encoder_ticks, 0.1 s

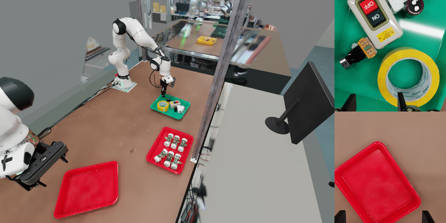R joints -1 -4 0 -101 0 99 -5, 548 -531 426, 3 1 -100, 7 -100 -1, 89. L joints -3 14 -8 -124 1 136 -25, 545 407 133, -1 -2 -100, 23 -97 1, 53. Camera 1007 -563 968, -29 65 -70, 91 42 2
2034,2007,2049,897,2049,3172,1992,89,2015,2204,1952,638,2056,3594,1760,53

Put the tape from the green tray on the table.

2034,2007,2049,897,2049,3172,1992,89,2005,2214,1955,632,2074,3616,1736,53
